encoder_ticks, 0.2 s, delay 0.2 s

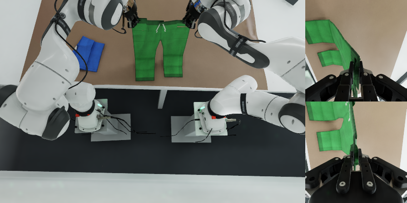R joints 37 -45 0 -139 -3 118 -51, 333 -158 370, 31 23 -92, 95 -3 32, 13. L joints -5 -44 -33 -130 -24 115 -113, 333 76 369, 33 -21 -92, 94 -2 34, 13. Camera -266 -4 1055, 27 -1 -96, 2 -100 1
2474,1535,2043,464,2017,3396,1467,13,1986,1548,1670,567,1770,3360,758,13

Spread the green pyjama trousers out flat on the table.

2445,1589,2036,374,1965,3584,1445,0,2021,1601,1615,485,1767,3546,783,0
